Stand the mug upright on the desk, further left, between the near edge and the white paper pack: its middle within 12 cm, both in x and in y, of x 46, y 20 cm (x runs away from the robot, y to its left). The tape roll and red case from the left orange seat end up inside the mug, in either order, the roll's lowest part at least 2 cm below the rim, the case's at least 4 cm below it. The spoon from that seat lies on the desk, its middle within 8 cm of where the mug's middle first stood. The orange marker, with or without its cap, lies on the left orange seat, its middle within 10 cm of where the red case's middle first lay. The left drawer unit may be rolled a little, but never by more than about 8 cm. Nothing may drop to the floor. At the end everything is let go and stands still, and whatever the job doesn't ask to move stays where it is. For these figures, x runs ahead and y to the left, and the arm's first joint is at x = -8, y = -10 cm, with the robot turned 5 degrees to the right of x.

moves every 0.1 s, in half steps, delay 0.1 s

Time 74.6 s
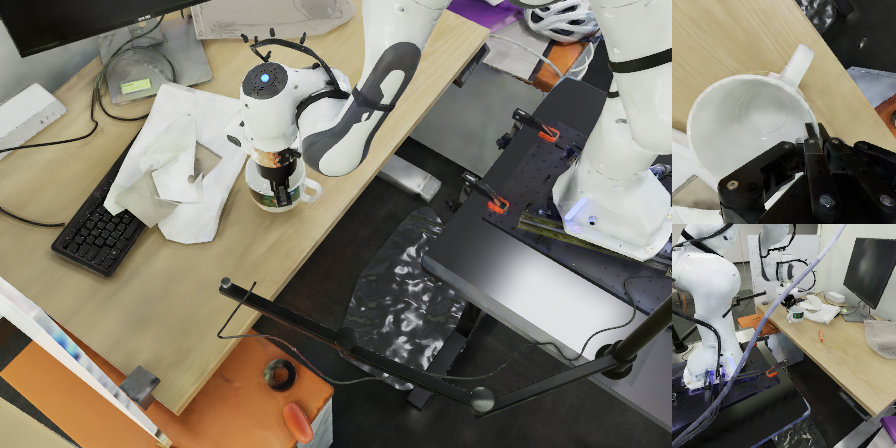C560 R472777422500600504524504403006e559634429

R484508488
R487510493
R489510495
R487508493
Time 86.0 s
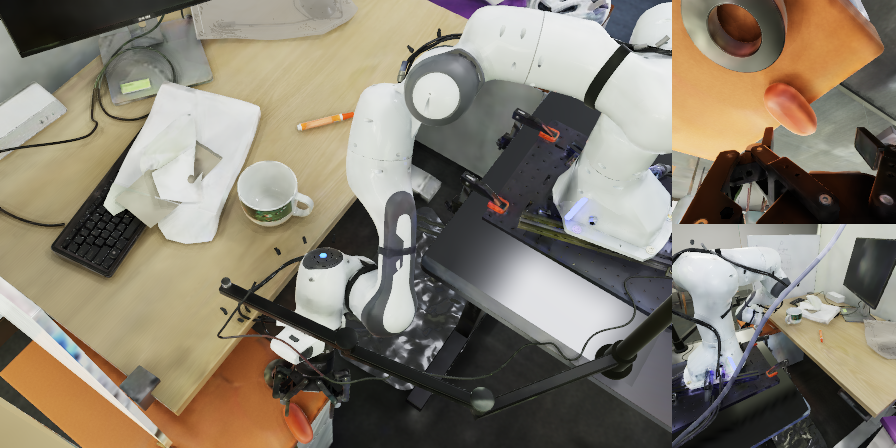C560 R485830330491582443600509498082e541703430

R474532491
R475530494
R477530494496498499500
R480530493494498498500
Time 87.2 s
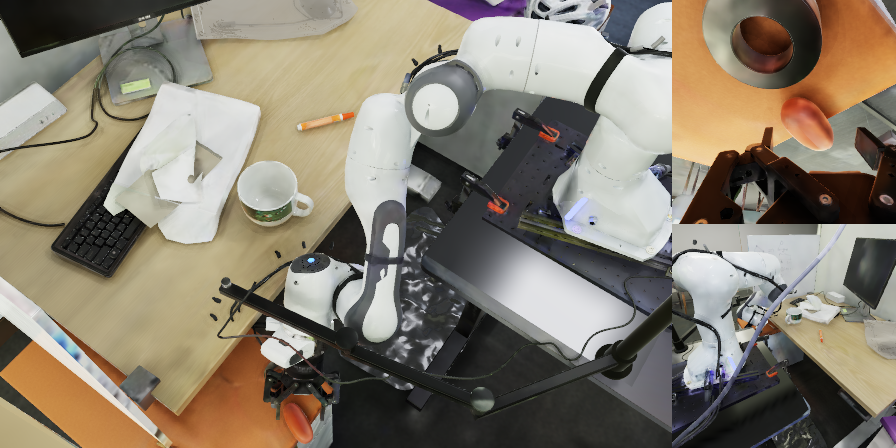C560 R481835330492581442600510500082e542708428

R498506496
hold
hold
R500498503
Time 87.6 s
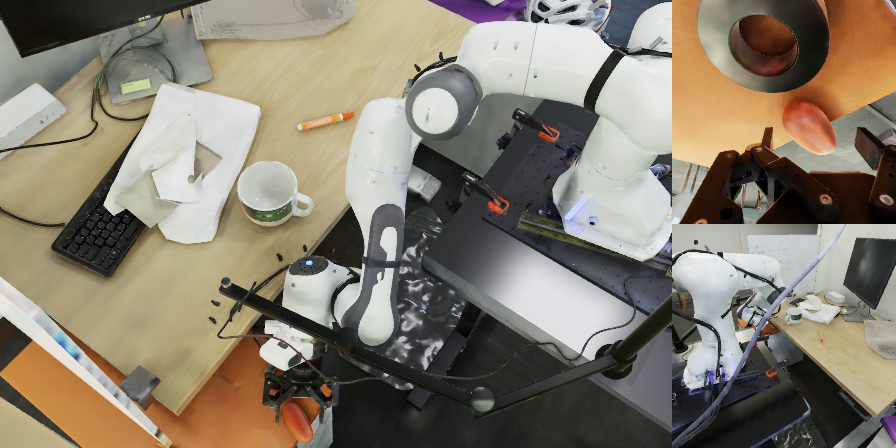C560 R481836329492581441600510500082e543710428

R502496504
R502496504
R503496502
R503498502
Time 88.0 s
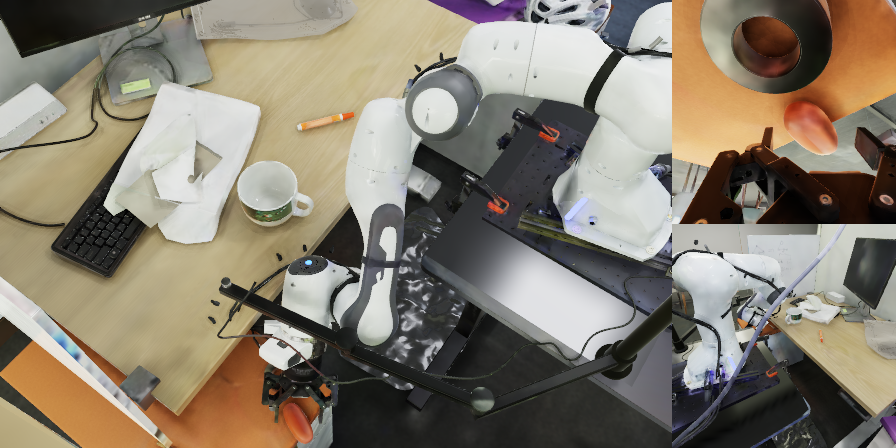C560 R480836330492580441600510500082e543710428

R504498501
R504498501
R504498501
R504498501
R504498501
R504498501
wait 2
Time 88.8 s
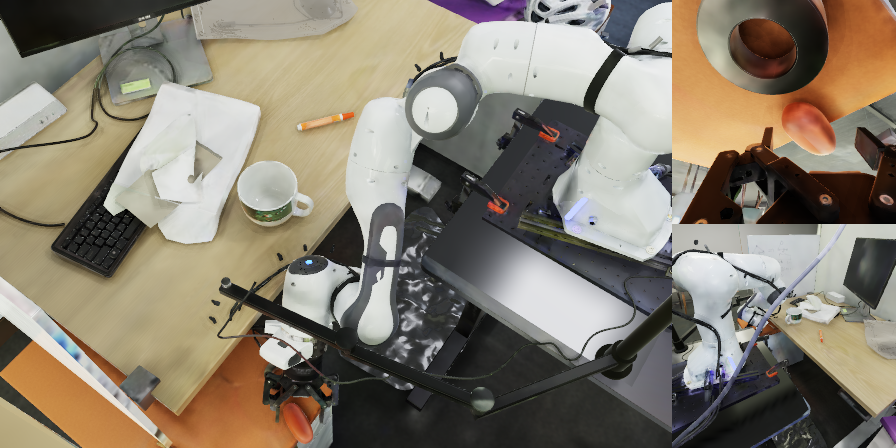C560 R481836330493580441600509500082e543710428

hold
R497496500
R497496500
R499498502502500501460
R499498502502500501460
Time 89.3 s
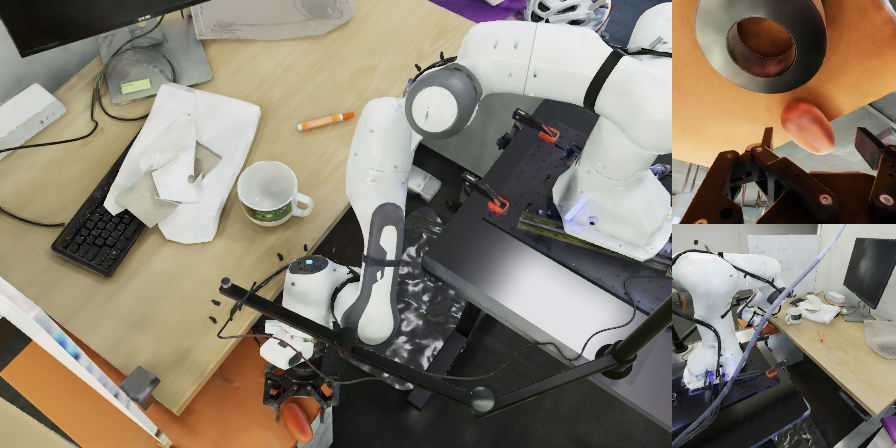C560 R481836330493580441600509500081e543710428

R499498502502500501460
R499500502502500501460
R499500502502500501460
R500502503502500501460
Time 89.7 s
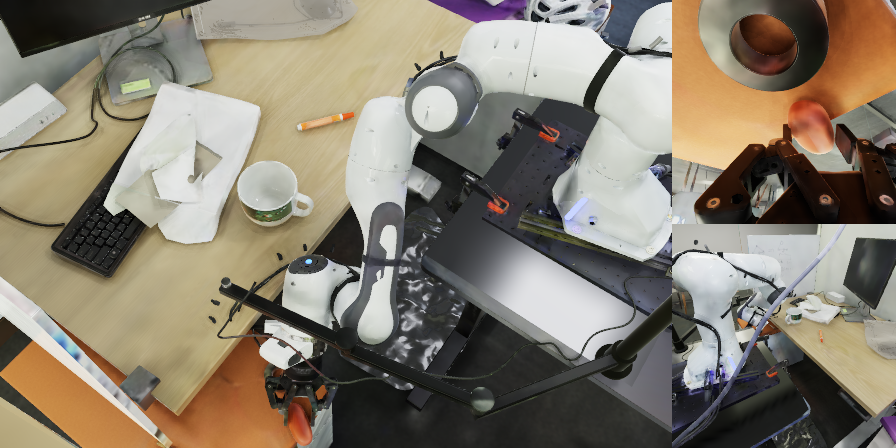C560 R481835330493580441600510501043e543710428

R500502503500502500460
R500502503500502500460
R499502502500502500460
hold
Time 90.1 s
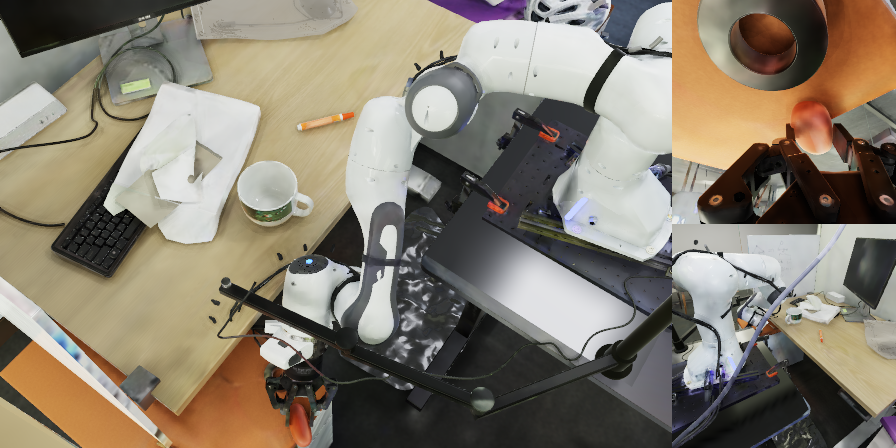C560 R481835330493580441600510501043e543710428

hold
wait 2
R523486506502504497490
R545472513503508495490
R564444538508516489490
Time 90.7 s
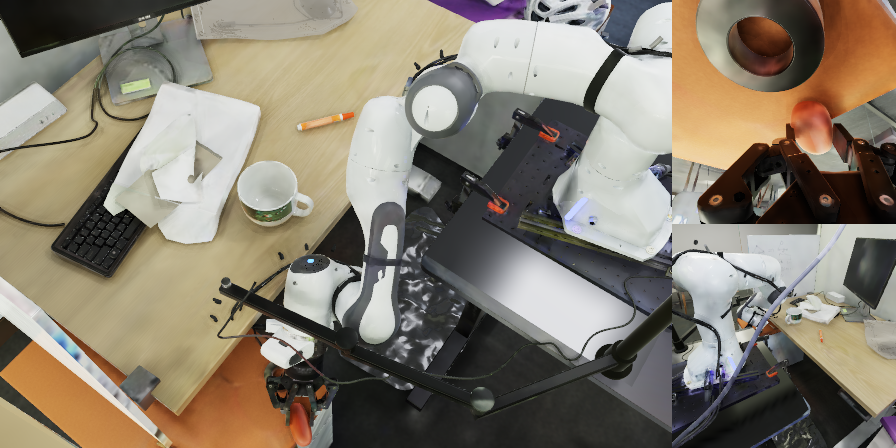C560 R483835330491580441600509498043e542706429

R572422564510524483490
R561404593515530476490
R549394614515536472490
R531388625516538470490
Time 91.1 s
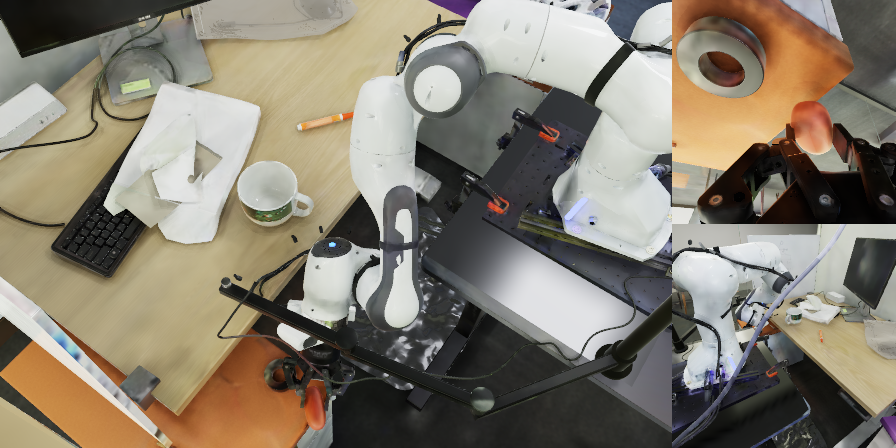C560 R489826341490583446599502484043e541692433

R520386627516540470490
R507386621516540470490
R500388613516540470490
R490388603516538470490
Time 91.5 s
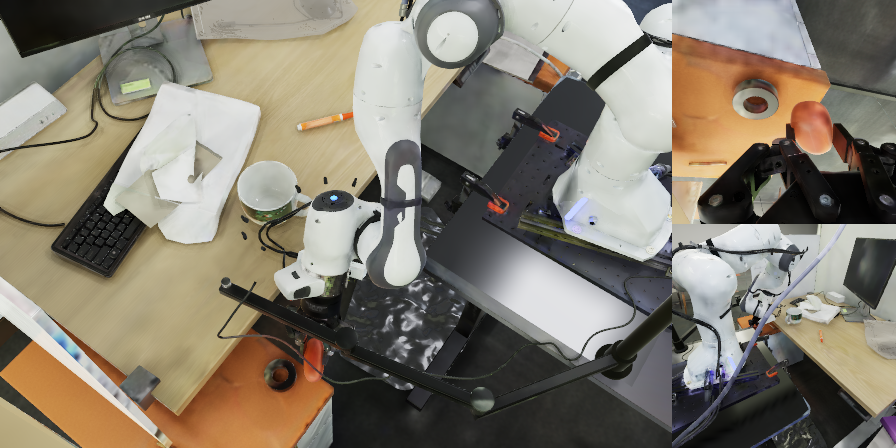C560 R488814359489588453593493464043e542673438

R480386596517538473490
R473384589517536473490
R469382581517536476490
R468378576516538477490
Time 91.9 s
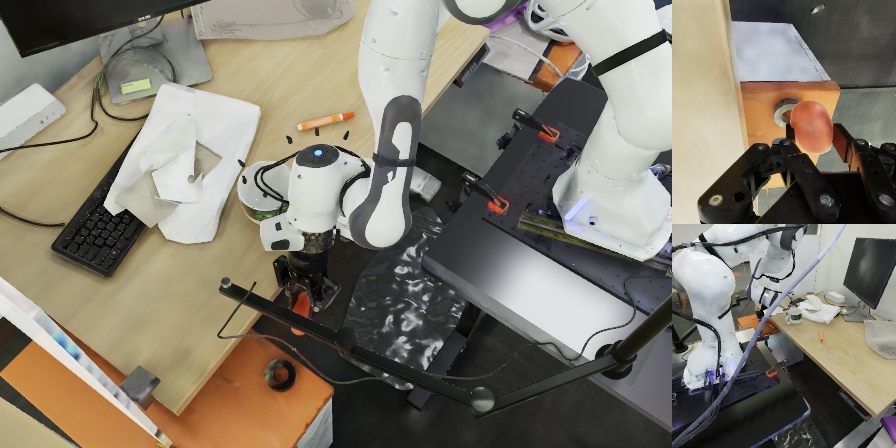C560 R482799377490593463582486444043e549655440

R469376571515538479490
R472378573517538480490
R474380577517540480490
R475388583518540481490
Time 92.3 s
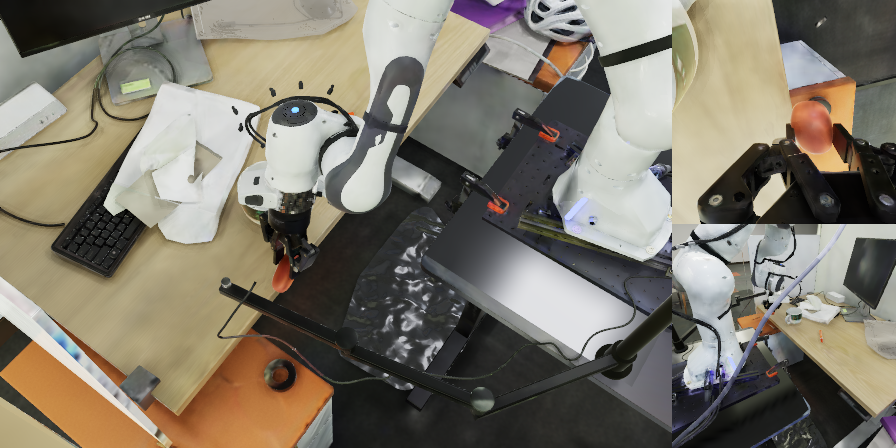C560 R475781393492597475564486424043e557639438

R474394587519540484490
R475414580518534486490
R477434570517530487490
R478450558515524486490
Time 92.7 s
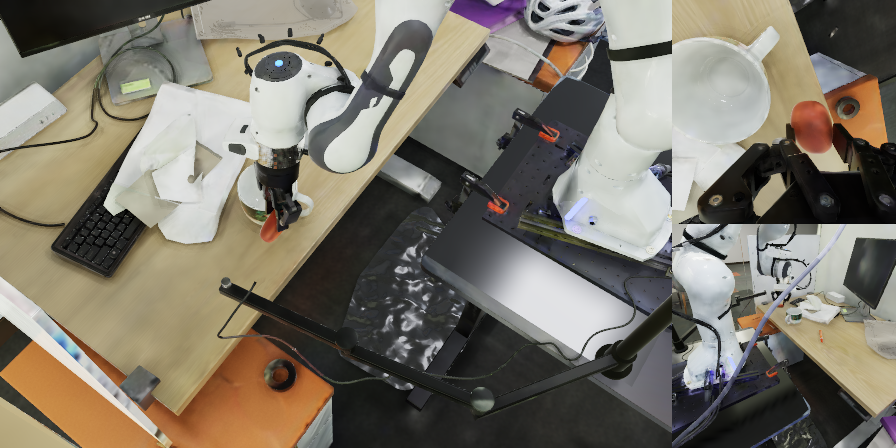C560 R471767411493599487545492411043e564629435

R483470527510514490490
R482482529510512490490
R482490532510510490490
R480494538510510490490
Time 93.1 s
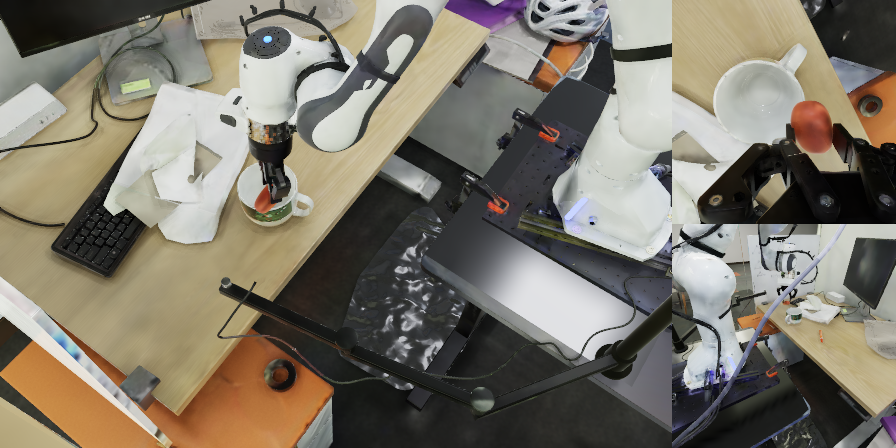C560 R469762420495600494535496406043e566627434

R479494537510508490490
R483496520506502492490
R484504508505500493490
R486510502503498492490
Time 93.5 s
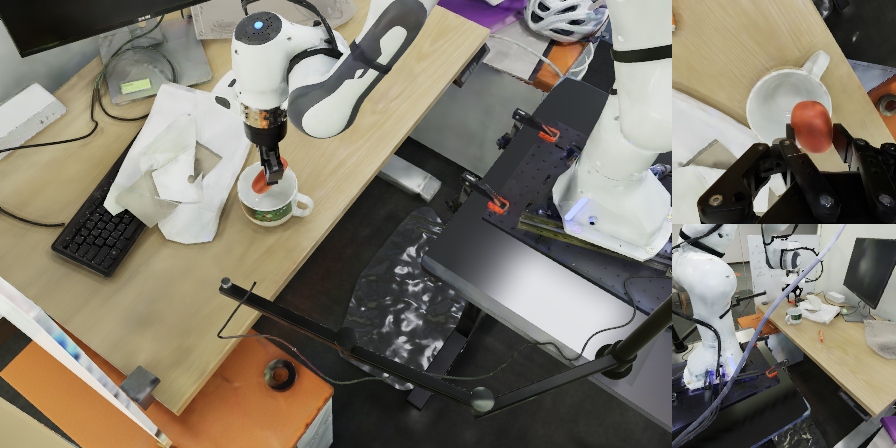C560 R468761429496600498528499404043e566627434

R487514501503496492490
R487514498503494492490
R485516497502494494490
R485518494500494493490
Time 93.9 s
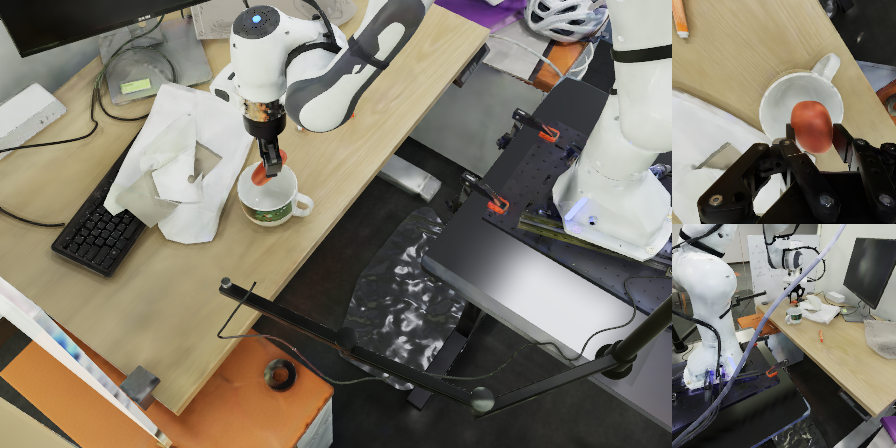C560 R468761432497600499527500404043e566627434

R485520494500494493490
R483522493500494493490
R484522488500494493490
R484520484500494493490
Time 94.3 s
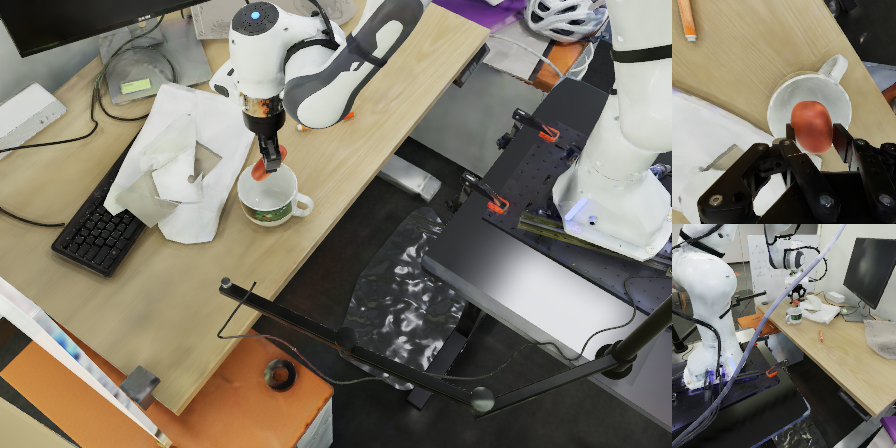C560 R467761435497600500526501403043e566628435

R485520480500492493490
R485518477499492494490
R486518475499492494490
R486518475499492494490
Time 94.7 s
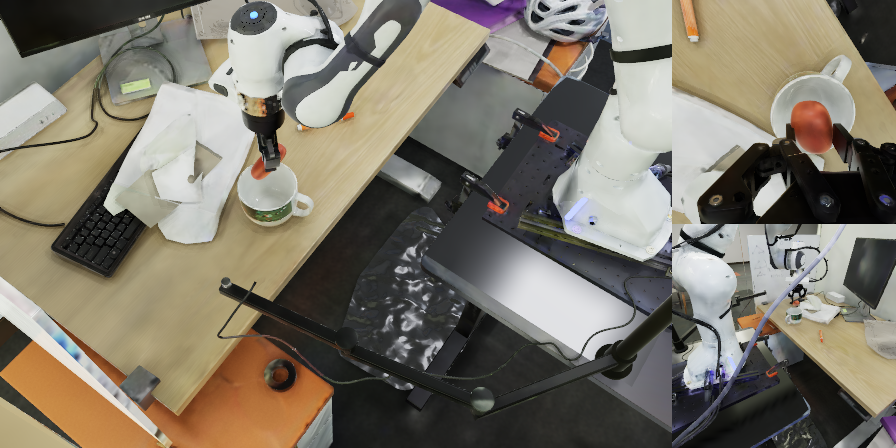C560 R467761435498600500526501403043e565628435

R487516476499494494490
R488510482
R490504490
R495498497
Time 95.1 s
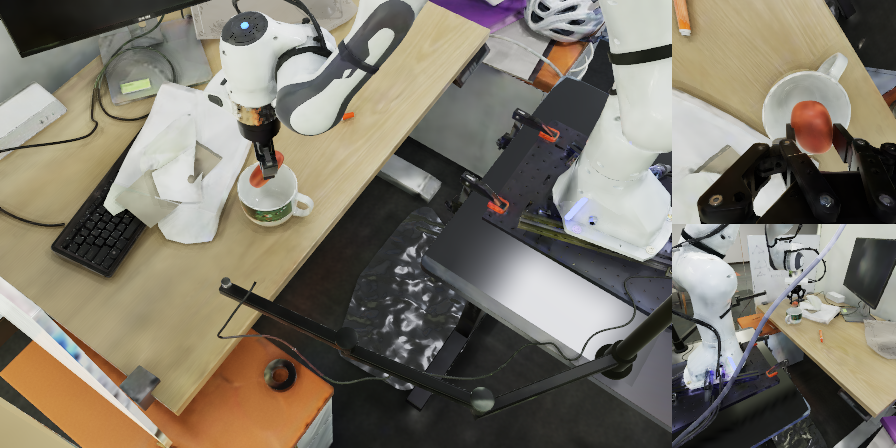C560 R466764432500600500528500404043e563630434

R499496502
R503496502
R504496501
R504498501
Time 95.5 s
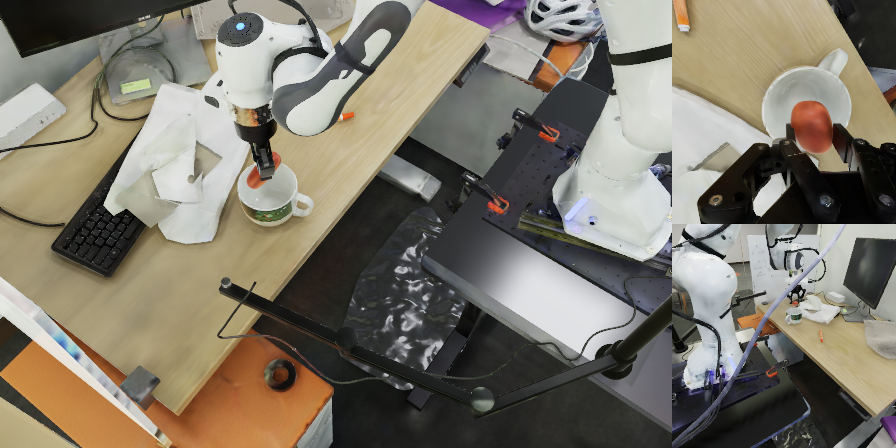C560 R465764432500600500528500404043e562631435

R506498502
R506498502
R506498502
R504498501
R506498499
R506498499
R506498499
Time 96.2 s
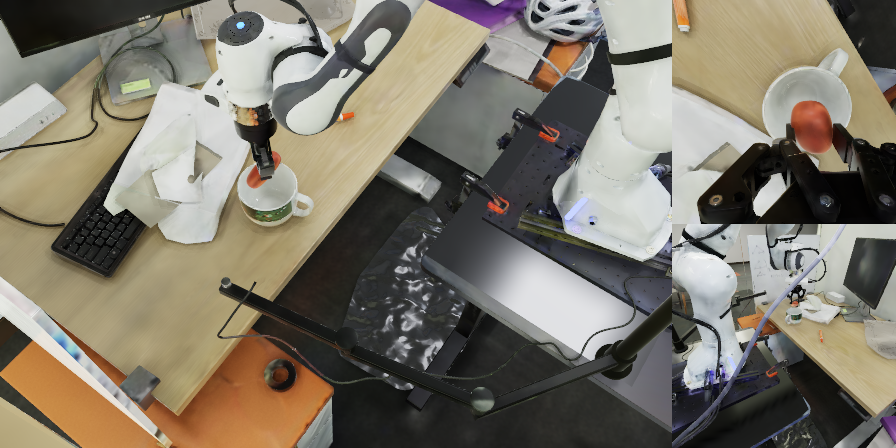C560 R465764432500600500528500404043e562631435

R506498499
R504498501
R504496501
R502496501
R502496501
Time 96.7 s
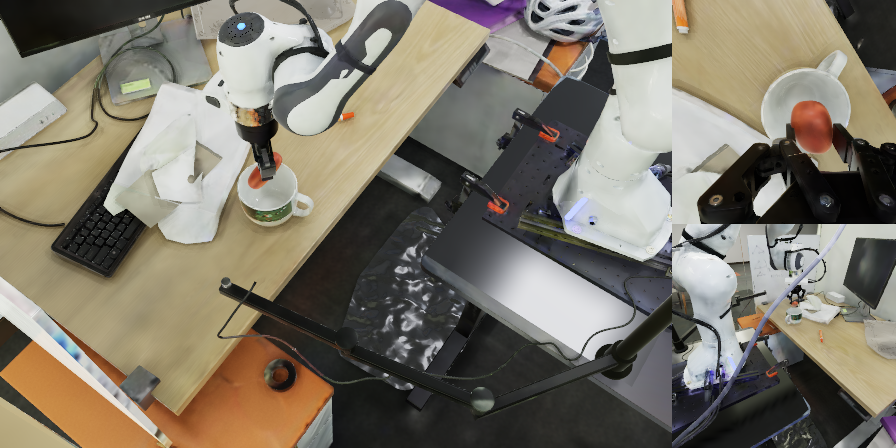C560 R465764432501600500528500404043e563631435

hold
hold
hold
hold
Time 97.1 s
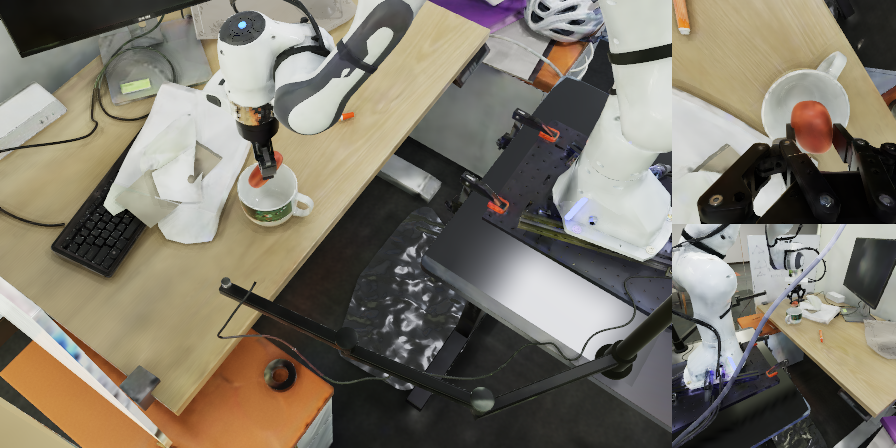C560 R466763432501600500528500404043e563631435

hold
R497528500
R499554502
R497582500
R494596501
R490598503
R488588503
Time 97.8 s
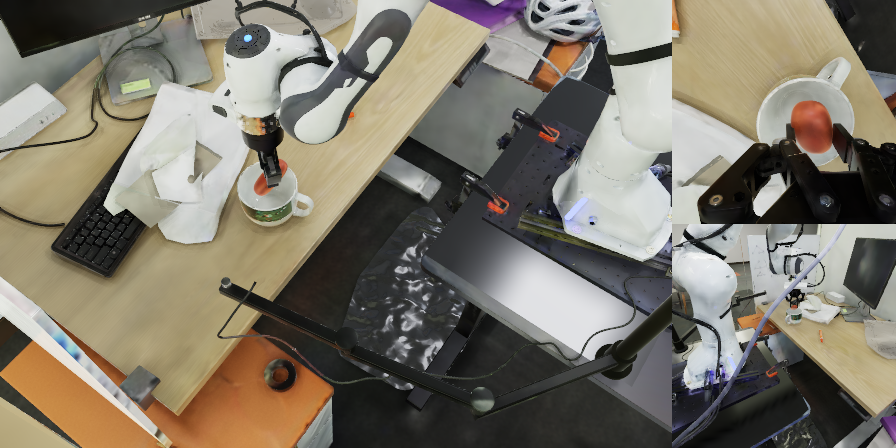C560 R468771432501600500529499404043e561633436

R483564503
R480552503
R476544503
R476540503
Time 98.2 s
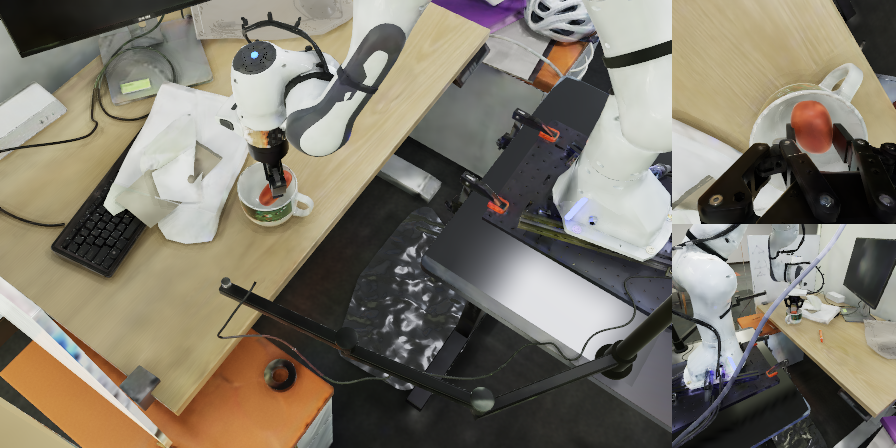C560 R469780432501600499529498404043e557638437

R476540503
R476540503
R475540504
R475540504
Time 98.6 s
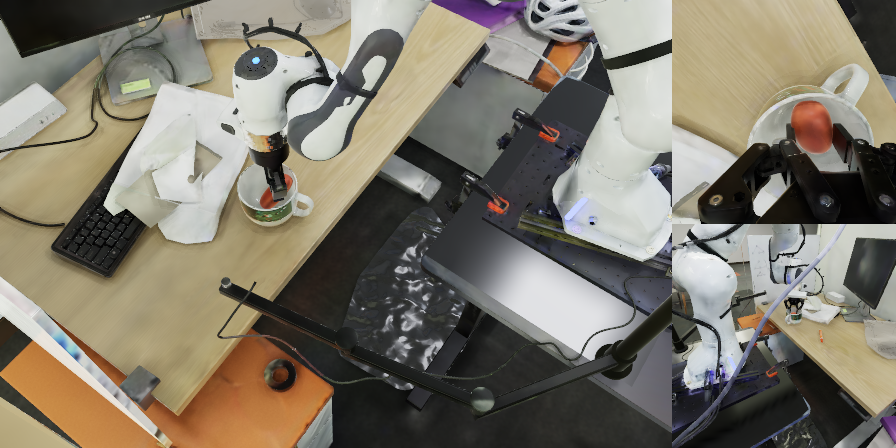C560 R469783432501600499529498404043e556640438

R475538504
R476532503
R476526503
R476522503
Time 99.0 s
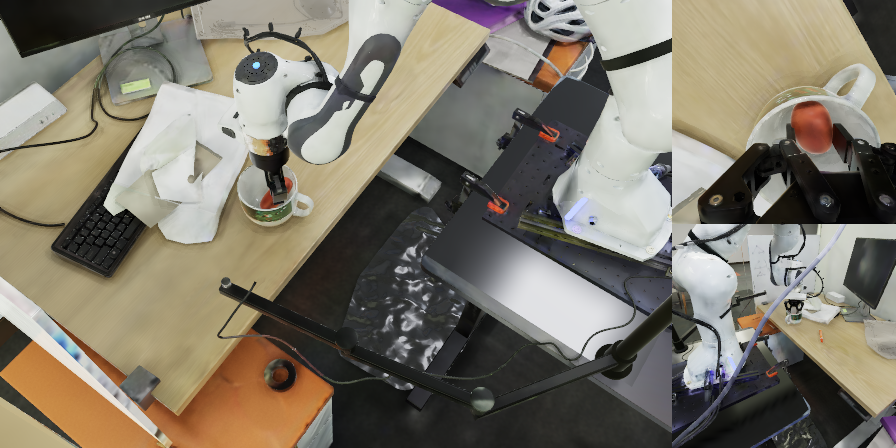C560 R469785432501600499529498404043e555641438

R478520504
R478518504
R480518503
R486514502
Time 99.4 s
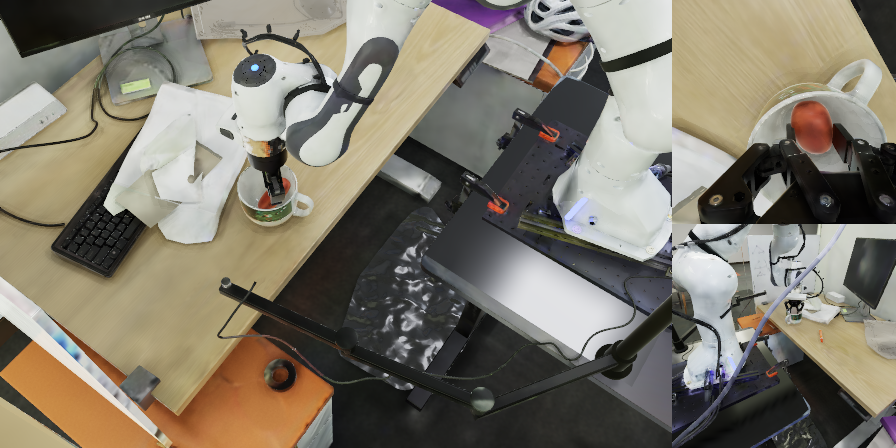C560 R467786432500600500528500404043e554643437

R492508501
R496502502
hold
R502496501
